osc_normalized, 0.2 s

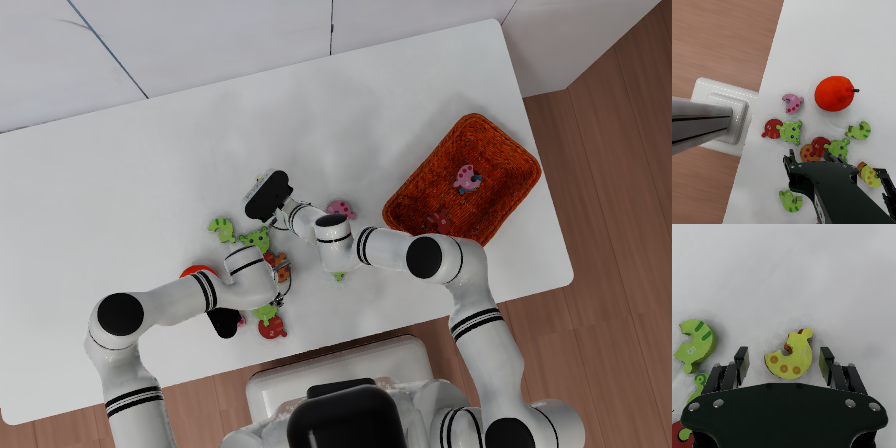R 464 61 64, 45 35 -82, 60 -80 -1, 61. L 289 86 72, 0 0 -100, 97 26 0, 63. Camera 198 -24 1417, 13 -3 -99, -22 -97 0

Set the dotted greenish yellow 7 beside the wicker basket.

[0.001, -0.002, -0.001, -0.006, 0.004, -0.005, -0.99, 0.000, 0.000, 0.000, 0.000, 0.000, 0.000, -0.99]
